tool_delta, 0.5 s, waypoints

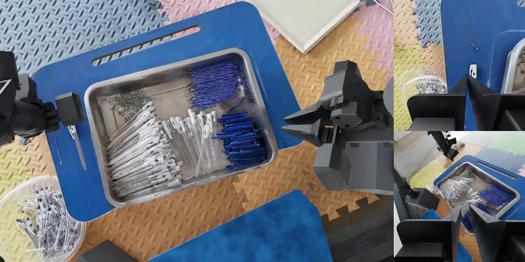R 146 488 96, -76 65 8, 34 29 89, 13. L -322 690 139, -4 99 13, 96 0 29, 0. Camera 761, 0 98 17, 100 0 0

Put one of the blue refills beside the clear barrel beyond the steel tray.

R500500500500500500501 L494489501502500494499
